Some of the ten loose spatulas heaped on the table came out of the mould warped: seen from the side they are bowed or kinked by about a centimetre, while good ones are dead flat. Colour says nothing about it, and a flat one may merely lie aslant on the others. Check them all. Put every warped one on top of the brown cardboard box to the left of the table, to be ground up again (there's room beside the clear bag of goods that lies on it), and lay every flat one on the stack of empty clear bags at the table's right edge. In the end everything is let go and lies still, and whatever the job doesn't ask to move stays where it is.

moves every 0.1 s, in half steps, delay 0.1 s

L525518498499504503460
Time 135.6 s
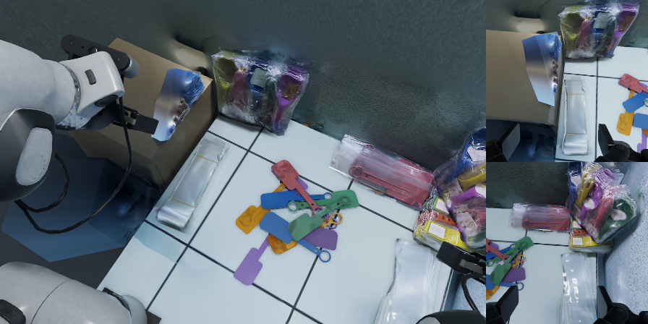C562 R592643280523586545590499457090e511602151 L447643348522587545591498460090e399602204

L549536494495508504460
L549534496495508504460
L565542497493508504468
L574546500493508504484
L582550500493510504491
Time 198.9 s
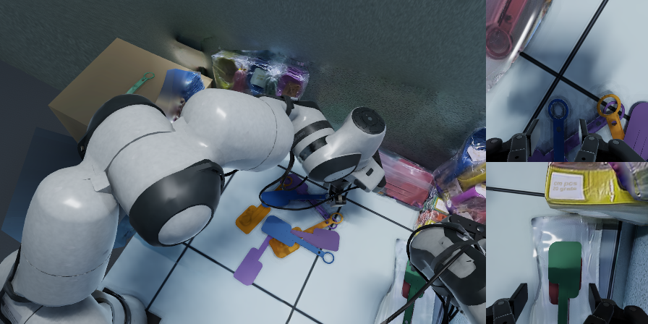C562 R610719289497599511593507463073e553576217 L560731346500600499504499400049e470601300

L513510506
L506506506
L501502504
L497498503
L496496501
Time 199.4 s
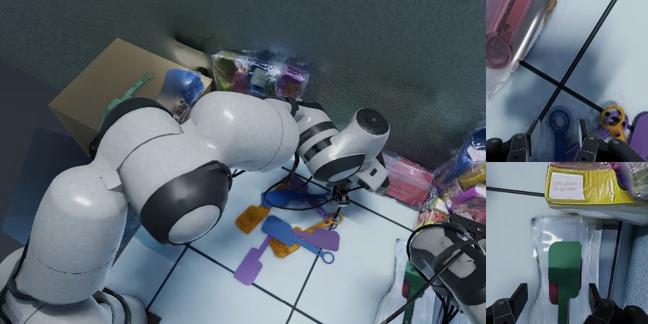C562 R610719289497599511593507463073e553576217 L562733346500600499505499400049e471604301

L496496499
L496496499
L495496497
L495496497
L495496497
L495496497
L495496497
L495496497
L495496497
L495498497
L495498497
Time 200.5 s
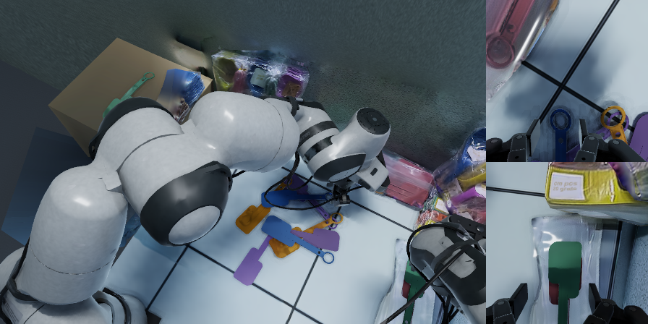C562 R610719289497599511593507463073e553576217 L562732347500600499506499400049e471604300

L496500499
hold
hold
hold
hold
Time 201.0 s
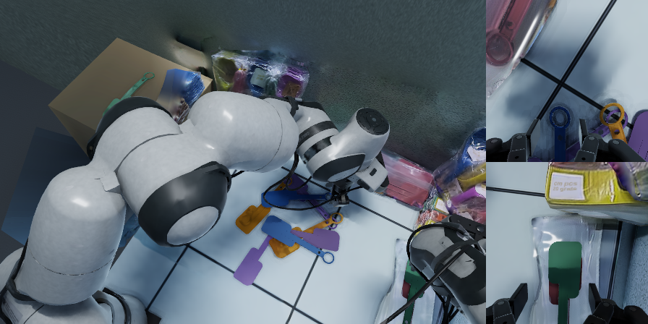C562 R610719289497599511593507463073e553576217 L561732346499600499505499400049e471603300

hold
L489500499502500499489
L481500500502500499489
L473498501502500499490
L473498501
L482496502
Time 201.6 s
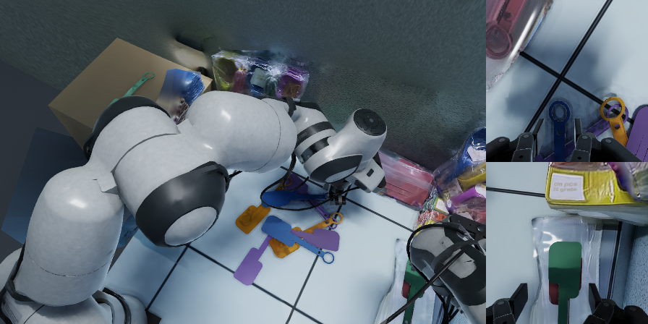C562 R610719289497599511593507463073e553576217 L558733346498600499506499400038e470602300

L484498501
L486498503
L484500503
L482500502
L486500503
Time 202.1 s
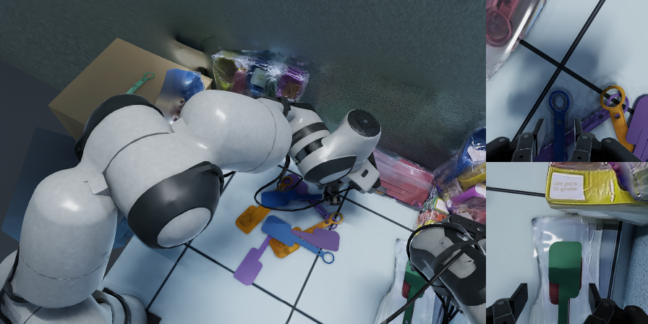C562 R610719289497599511593507463073e552576217 L555732346498600500506500400038e469600299

L491498503
L497498503
L501498504
L503500503
L503500503
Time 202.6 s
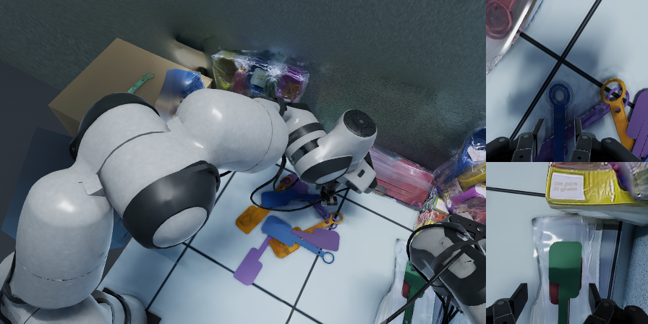C562 R610719289497599511593507463073e552576217 L553732346498600500507500400038e468599298

hold
hold
hold
hold
hold
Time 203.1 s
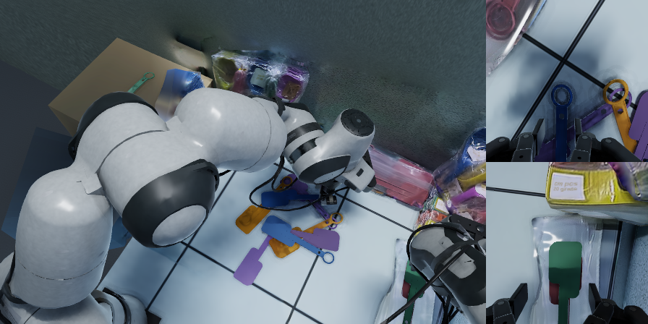C562 R610719289497599511593507463073e552576217 L554732346500600500506500400038e467599299

hold
hold
hold
hold
hold
L511500502500500500511
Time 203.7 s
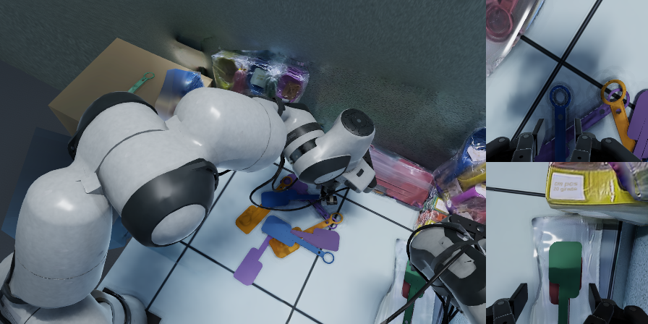C562 R610719289497599511593507463073e552576217 L554732346500600500505500400038e467599299

L522502503500500500511
L528502503500500500510
L534502506
L530504507
L530508507
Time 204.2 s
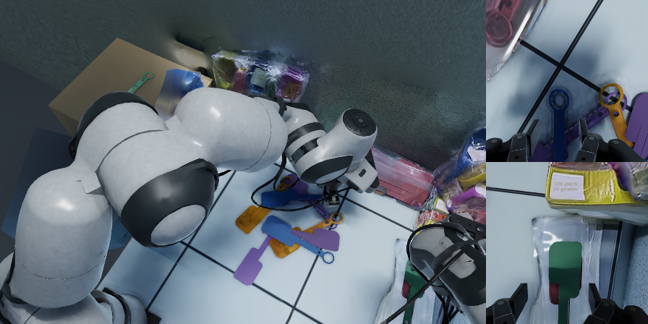C562 R610719289497599511593507463073e552576217 L556731346501600500505500400049e467599299

L532512506
L534514506
L538516506
L534518506
L527518506
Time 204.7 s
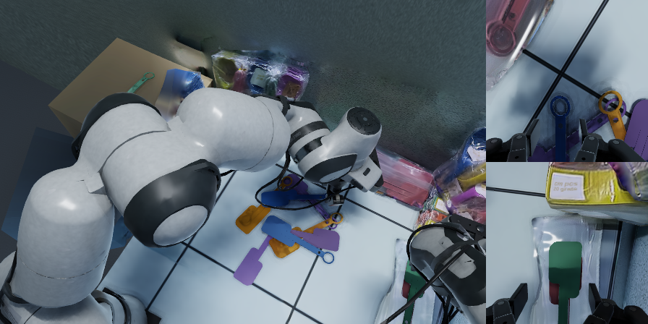C562 R610719289497599511593507463073e552576217 L559730346502600500504500400049e468600299

L523518505
L518516504
L516514505
L516512505
L516512505
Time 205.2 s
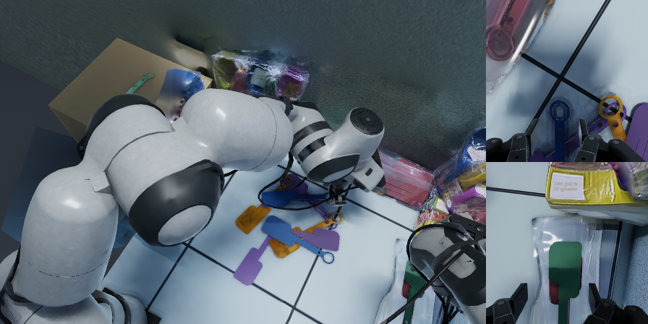C562 R610719289497599511593507463073e552576217 L560731346501600499504499400049e470601300

L515510506
L507506508
L501500508
L496496508
L495494504
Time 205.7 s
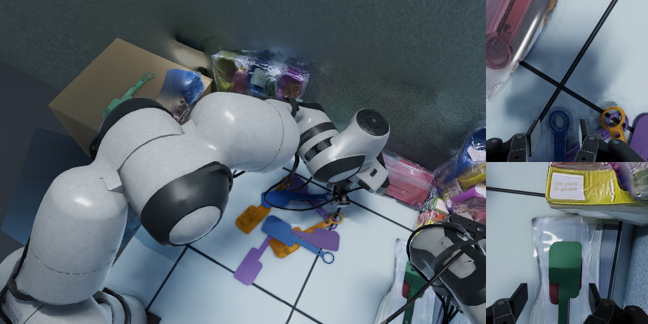C562 R610719289497599511593507463073e552576217 L562733347500600499505499400049e472604300

L494494500
L495496497
L495496497
L495496497
L495496497
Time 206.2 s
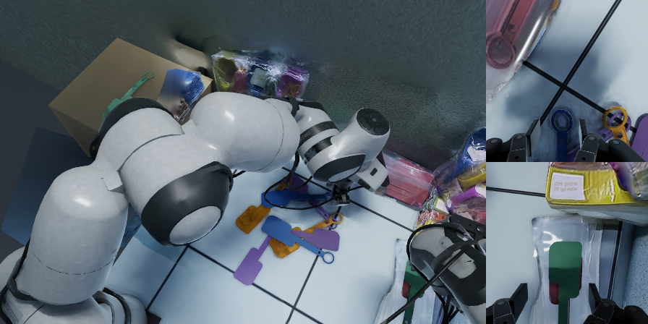C562 R610719289497599511593507463073e552576217 L562733347500600500506500400049e472604300

L495496497
L495496497
L495496497
L494496496
L494498496
L495500497
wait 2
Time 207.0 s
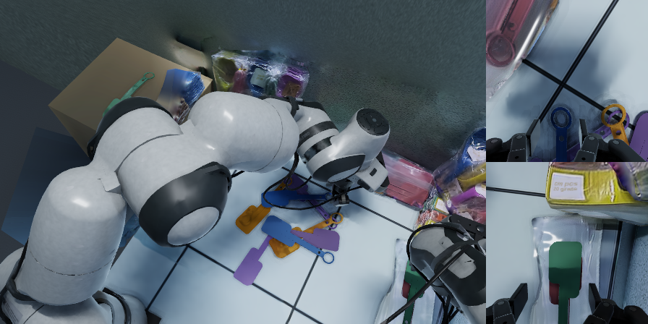C562 R610719289497599511593507463073e552576217 L561732347499600500505500400049e471603300

hold
hold
hold
L492500501499500498489
L481498500499500498489
L475498500499500498490
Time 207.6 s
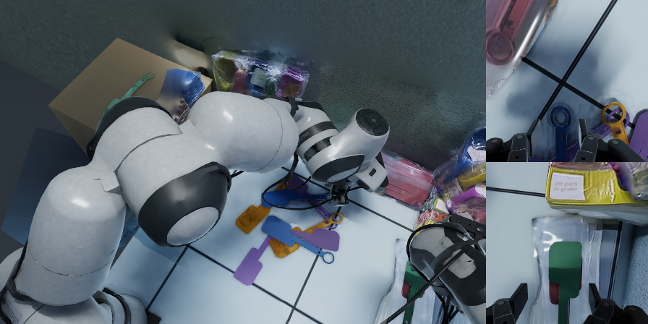C562 R610719289497599511593507463073e552576217 L560733347499600500506500400038e471603300

L474496498
L481496500
L483496499
L485498499
L483498499
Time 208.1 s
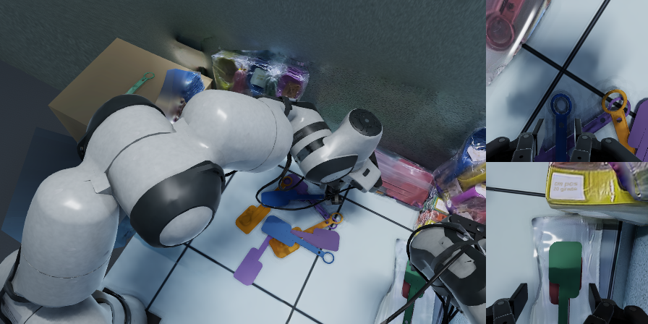C562 R610719289497599511593507463073e552576217 L556732346499600500506500400038e469600299

L483498499
L487498500
L494498500
hold
hold
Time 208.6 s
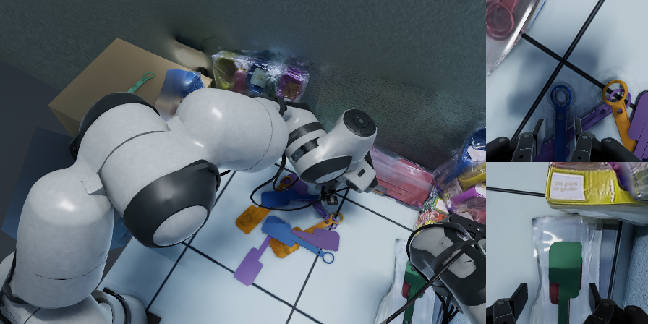C562 R610719289497599511593507463073e552576217 L554732346499600500507500400038e468599299

hold
hold
hold
hold
L503498495
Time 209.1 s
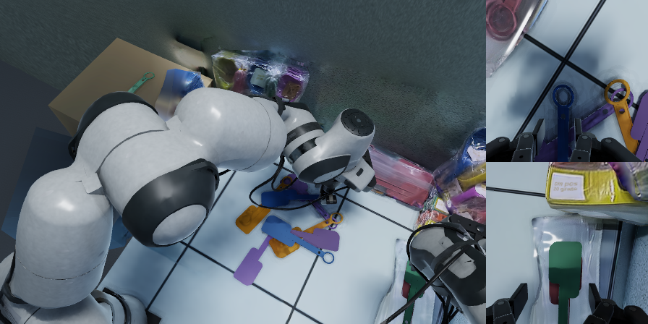C562 R610719289497599511593507463073e552576217 L553732347500600501506501400038e467599299

L503498495
L503500495
hold
hold
hold
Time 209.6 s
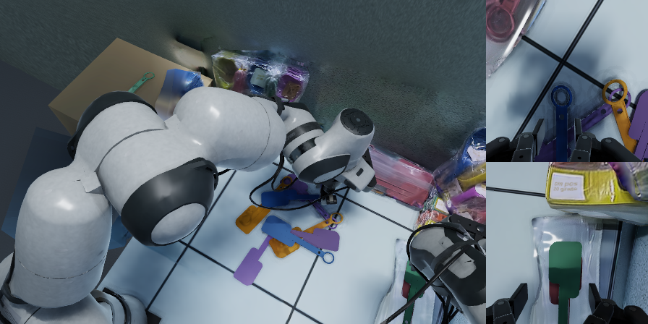C562 R610719289497599511593507463073e552576217 L554732346500600500505500400038e467599299

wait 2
L487500500
L477500499
L470498499
L468496498
L476496498
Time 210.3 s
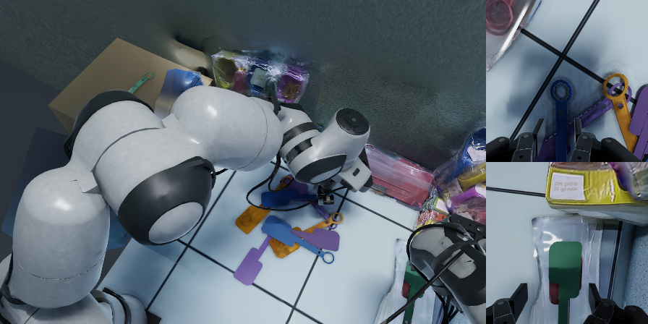C562 R610719289497599511593507463073e552576217 L551732346500600499505499400038e466598299

L480496496
L484496497
L482496498
L480496498
L482498498
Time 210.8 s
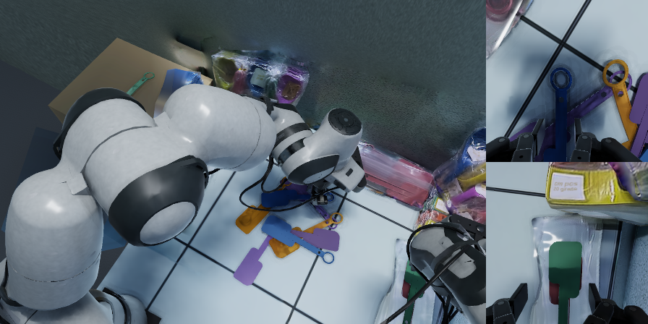C562 R610719289497599511593507463073e552576217 L547732346500600499505499400038e464596298

L489498498
L493498498
hold
hold
hold
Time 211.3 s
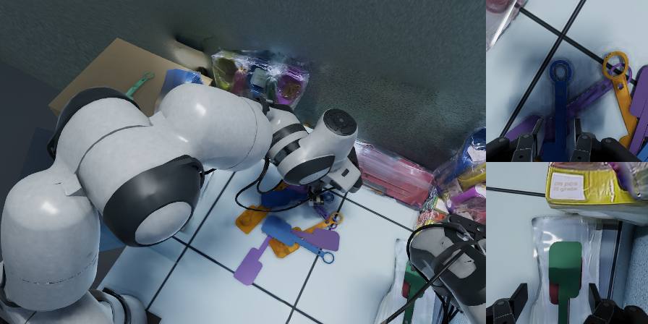C562 R610719289497599511593507463073e552576217 L546732346500600500505500400038e463595298

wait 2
L503504501
L505510503
L505510503
L505514503501498502500
L506518504
L506522504
L506524504
L508526504
L508528506
L508528506
L508528506
L509528508
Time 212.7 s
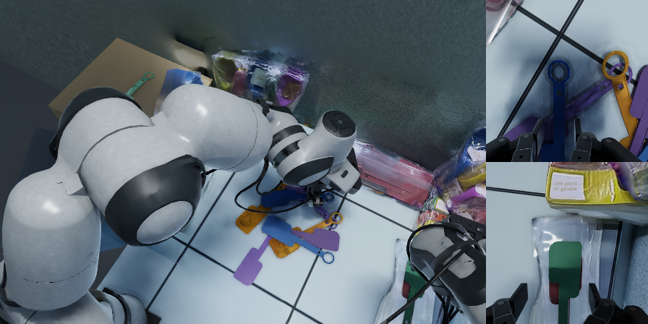C562 R610719289497599511593507463073e552576217 L545734345500600499505499400038e463596298

L507528508
L507526508
L507526508
L508526510
L508526510
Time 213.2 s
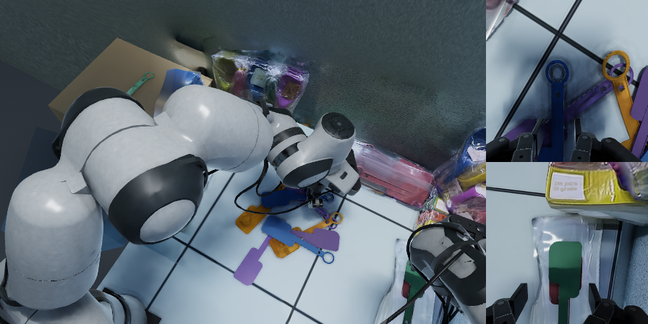C562 R610719289497599511593507463073e552576217 L546735345500600499505499400038e464596299

L508528510
L506528511
L506530511
L506530513
L506530513
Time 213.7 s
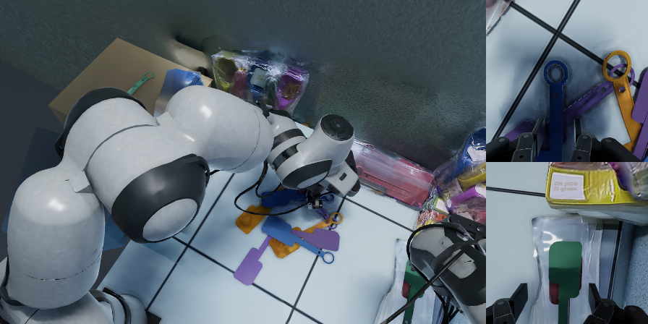C562 R610719289497599511593507463073e552576217 L546736345501600498505498400038e464597299

L506534513
L506536513
L506540513
L506542513
L506546513
L500500500500500500500
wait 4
L500498500
L500498500500500500462
L500498500500500500462
L500500500500500500464
L499504496498500501481
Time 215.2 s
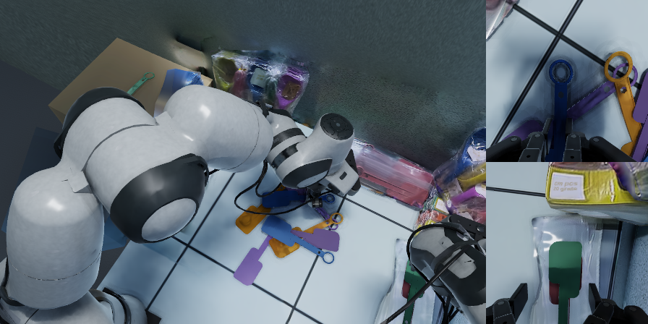C562 R610719289497599511593507463073e552576217 L546736345501600499505499400014e464597299

L499504496498500501487
L499504496498500501487
L499504498501500502487
L499504498
L499504498
L499504498
L499504498
L499494498
L499484498
L499450498
L497416499
